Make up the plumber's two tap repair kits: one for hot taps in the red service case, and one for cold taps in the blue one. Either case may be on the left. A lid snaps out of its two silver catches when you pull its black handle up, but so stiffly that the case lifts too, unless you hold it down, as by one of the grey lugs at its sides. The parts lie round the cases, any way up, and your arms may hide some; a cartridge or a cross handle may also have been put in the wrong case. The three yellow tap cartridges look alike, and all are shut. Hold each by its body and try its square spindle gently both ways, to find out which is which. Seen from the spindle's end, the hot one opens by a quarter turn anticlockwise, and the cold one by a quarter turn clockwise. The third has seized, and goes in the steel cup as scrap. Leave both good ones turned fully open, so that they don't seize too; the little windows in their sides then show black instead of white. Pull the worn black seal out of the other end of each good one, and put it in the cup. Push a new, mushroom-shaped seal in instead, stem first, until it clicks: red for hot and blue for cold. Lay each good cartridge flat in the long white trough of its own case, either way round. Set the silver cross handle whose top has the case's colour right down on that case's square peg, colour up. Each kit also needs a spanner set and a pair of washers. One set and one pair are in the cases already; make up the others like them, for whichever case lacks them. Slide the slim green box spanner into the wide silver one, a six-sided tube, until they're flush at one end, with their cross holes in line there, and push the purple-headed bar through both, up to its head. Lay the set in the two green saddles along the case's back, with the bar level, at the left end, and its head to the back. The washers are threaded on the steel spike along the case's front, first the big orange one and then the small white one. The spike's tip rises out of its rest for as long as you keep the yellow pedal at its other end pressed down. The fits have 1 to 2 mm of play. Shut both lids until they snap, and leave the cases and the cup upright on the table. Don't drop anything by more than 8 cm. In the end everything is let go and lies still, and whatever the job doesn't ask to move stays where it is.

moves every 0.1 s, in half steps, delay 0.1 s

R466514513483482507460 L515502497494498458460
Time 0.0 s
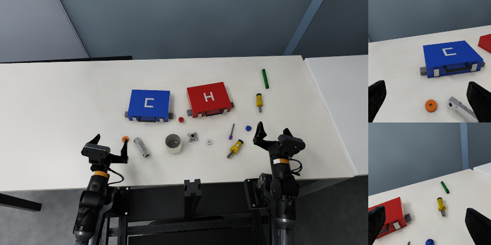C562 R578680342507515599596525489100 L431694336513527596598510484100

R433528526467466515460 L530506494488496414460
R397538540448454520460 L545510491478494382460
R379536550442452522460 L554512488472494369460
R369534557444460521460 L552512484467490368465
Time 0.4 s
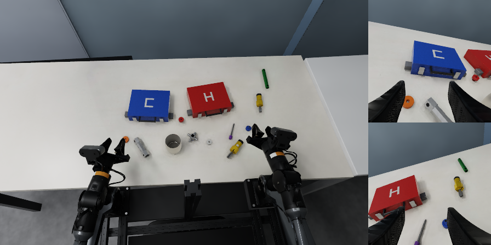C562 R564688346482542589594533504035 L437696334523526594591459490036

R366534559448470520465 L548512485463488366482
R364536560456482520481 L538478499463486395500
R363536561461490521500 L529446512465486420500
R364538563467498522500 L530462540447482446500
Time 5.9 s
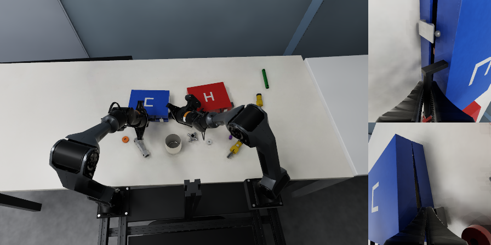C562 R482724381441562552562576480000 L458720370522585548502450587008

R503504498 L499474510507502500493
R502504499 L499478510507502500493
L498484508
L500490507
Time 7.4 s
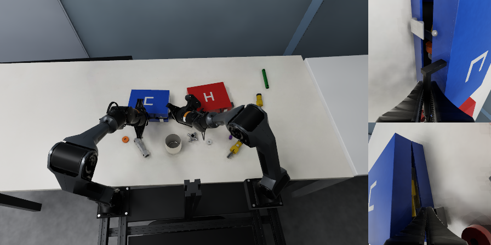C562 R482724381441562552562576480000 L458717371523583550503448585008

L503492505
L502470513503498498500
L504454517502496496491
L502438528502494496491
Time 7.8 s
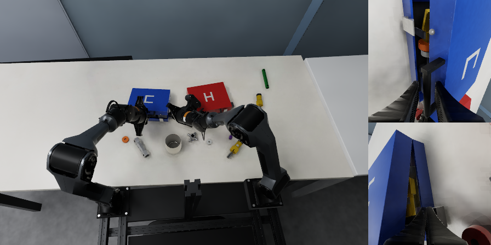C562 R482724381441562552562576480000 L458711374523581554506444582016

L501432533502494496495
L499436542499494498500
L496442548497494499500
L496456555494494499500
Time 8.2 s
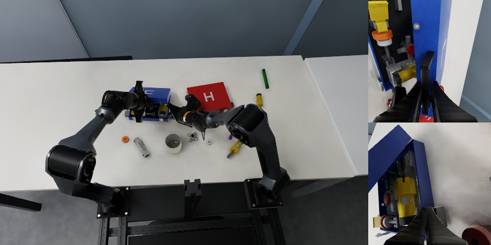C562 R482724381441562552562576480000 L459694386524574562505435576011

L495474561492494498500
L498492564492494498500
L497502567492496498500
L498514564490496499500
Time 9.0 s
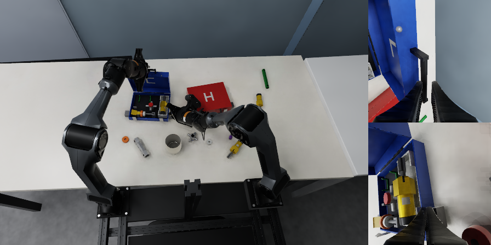C562 R482724381441562552562576480000 L460680413523567570504427568011

L500548546489498498500
L501552540489498498500
L503552537488496496500
L502552532485496496500
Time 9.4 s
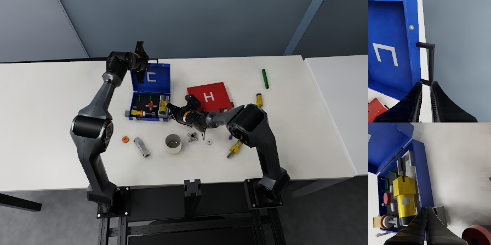C562 R482724381441562552562576480000 L459681423523565572505425566011

L503552529485496496500
L501552523483496497500
L501552519482496495500
L501552504482496495500
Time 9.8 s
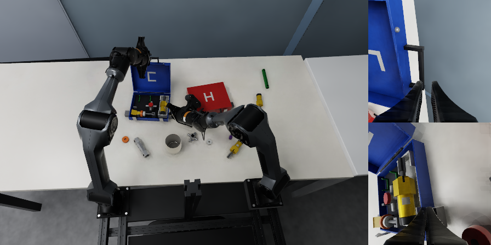C562 R482724381441562552562576480000 L460682430523564573505424565011

L498550494482496495500
L501550487482498495500
L501548487482498495500
L500548486482498495500
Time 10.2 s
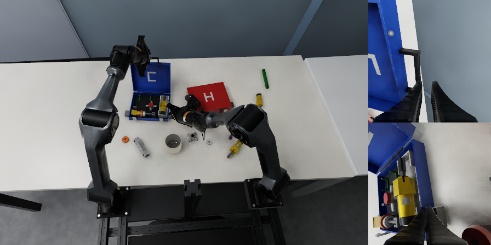C562 R482724381441562552562576480000 L460682431523564573505424565011

L502548484482496495500
R500488500 L501536487486496497509
R500476500 L499524488489498498509
R502466499 L501508490493498500500
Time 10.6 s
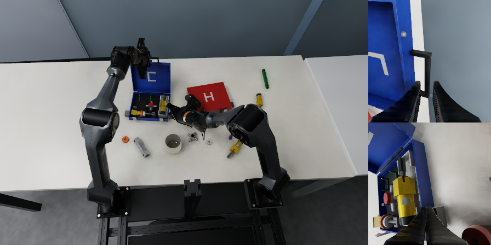C562 R483724381442563552563575479000 L460686430523568570503428569019

R500456500 L500498493
R495458503503500505500 L499496496
R491460508506500508500
R488458511508500512500
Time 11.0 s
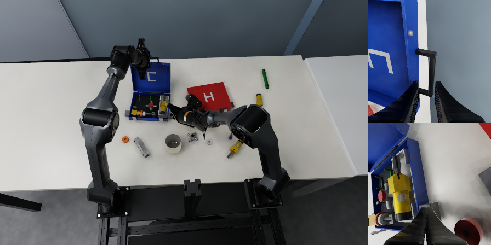C562 R484724380444566550566572477000 L460686429523569568503429571019

R488458511508500512500
R488458511508502512500
R488458511508502512500
R486462512507500510500
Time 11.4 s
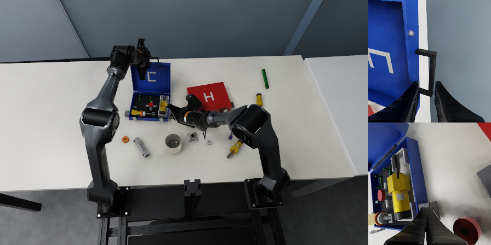C562 R485724379445567549566571477000 L459686429523569568502430571019

R485464513507500510500
R486464514507502510500
R487470513508500509500
R489476512507500507500
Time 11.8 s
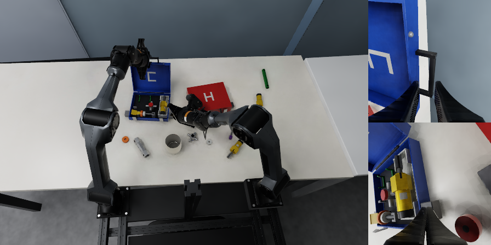C562 R484722379444566550565573477000 L459686429523569568502430571019

R490482509506500506500
R493488507
R494492506
R497496502
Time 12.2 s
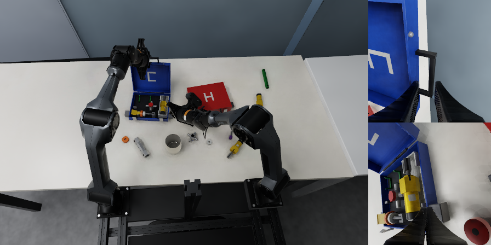C562 R483720381442563552563575479000 L459686429523569568502430571019

hold
hold
hold
R512488489 L496486483
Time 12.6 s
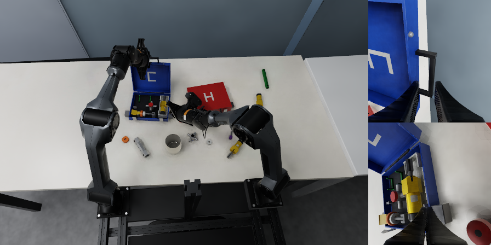C562 R483720381442563552563575479000 L459686429523569568502430571019

R525476480 L493474468500502500500
R555456470496508501500 L520486433503522512500
R579446464490516499500 L550502406508542523500
R612452470477532498500 L580534400511560531500
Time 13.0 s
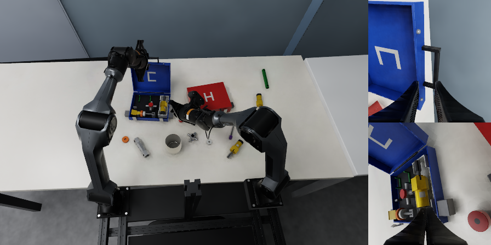C562 R488711378442561554561577479000 L460685420524571566513430571019

R634468477464546497500 L602552407515568533500
R650500486450558497500 L608564417515570533500
R656524489440562500500 L608570425517568532500
R655548490433564504500 L608572427517566529480
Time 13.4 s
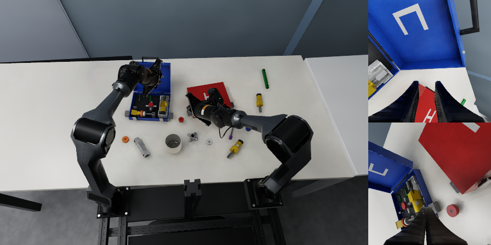C562 R510704377457570556549571449000 L477697404535574557551434555019

R648562487431564508500 L609574429518566527480
R623566482440552507518 L609574429517564525493
R602564480448542506518 L606576429517564525500
R560550479466524503512 L592572436513552520500
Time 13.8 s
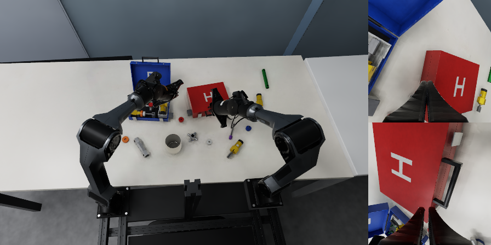C562 R531710379469583546523553419017 L494708392544576548576440525000

R530540477478510500500 L579566442508544516500
R512530478484502498500 L547540466506526508500
R509528477486500497500 L523520484504512502500
R509528477486500497500 L508510494
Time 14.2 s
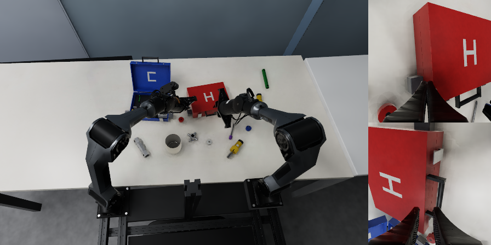C562 R533711378470585543519550415018 L504716385547578542584446507000

R508528480488500496500 L503508498
R506524484489500498500 L503508498
R504514488494500499500 L503506498
R503506493 L502506496
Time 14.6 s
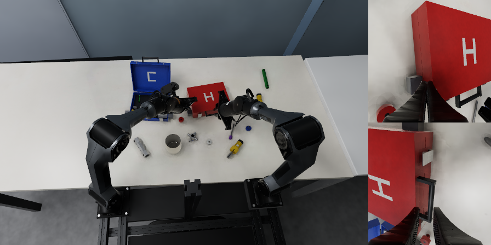C562 R534714376471587539519545413018 L504716385547577543583445507000

L502504496
L502504499
hold
hold
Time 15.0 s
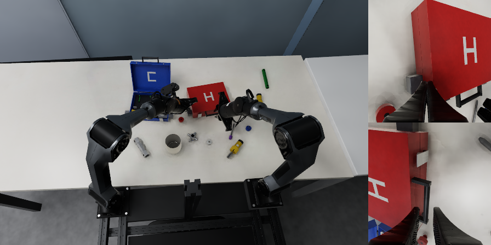C562 R535715375471588538519545413018 L504717385547577542583445507000

hold
hold
R494512506 L504512502
R488524511 L508526504
R484534516 L508536504
